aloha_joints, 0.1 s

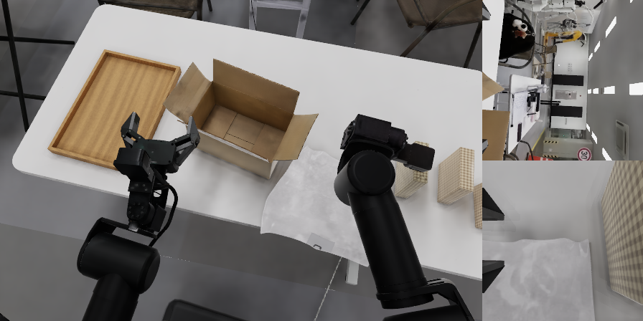R joints -34 -7 32 -73 -108 -29 -84, 543 -144 27, 21 -1 -98, -98 2 -21, 43. L joints 21 1 0 -121 1 0 11, 455 262 205, 98 18 9, 18 -98 3, 107. Camera 142 15 789, 39 11 -91, 28 -96 0
[0.365, 0.024, -0.003, -2.107, 0.017, -0.004, 0.194, 1.00, -0.599, -0.122, 0.559, -1.271, -1.886, -0.515, -1.474, 0.40]

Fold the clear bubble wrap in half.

[0.365, 0.024, -0.003, -2.107, 0.017, -0.004, 0.194, 1.00, -0.597, -0.121, 0.562, -1.258, -1.889, -0.511, -1.460, 0.39]
